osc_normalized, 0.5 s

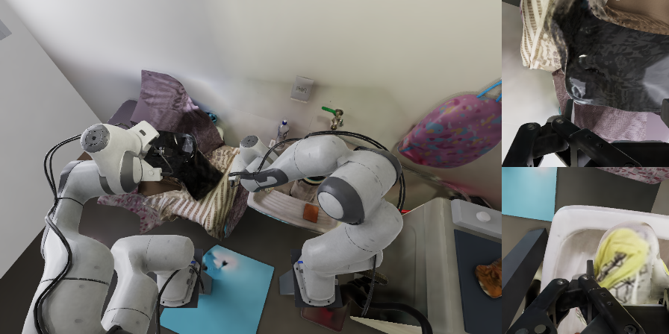R 371 -51 89, -4 -15 -99, 98 -20 -1, 53. L 349 352 381, 46 -2 -89, 0 100 -2, 87. Camera -134 11 1106, 51 -2 -86, 0 -100 3

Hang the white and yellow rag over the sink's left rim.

[0.033, 0.065, -0.102, -0.033, -0.016, -0.133, 0.70, 0.000, 0.000, 0.000, 0.000, 0.000, 0.000, -0.99]
